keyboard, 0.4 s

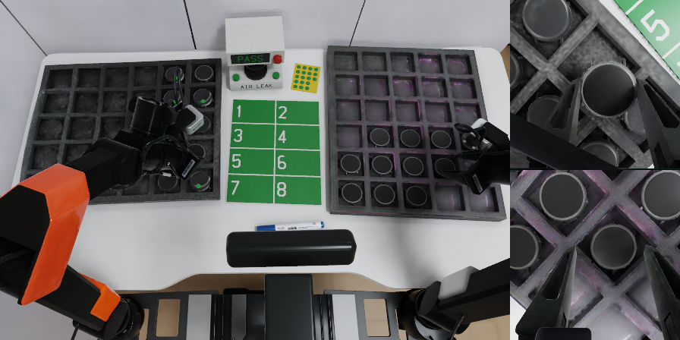R 412 726 282, -37 83 41, 75 0 67, 56. L -142 722 312, 38 84 39, 73 0 -69, 46. Camera 790, -1 94 35, 100 2 0

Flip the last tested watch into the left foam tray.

L> d5 f21 w12 x12
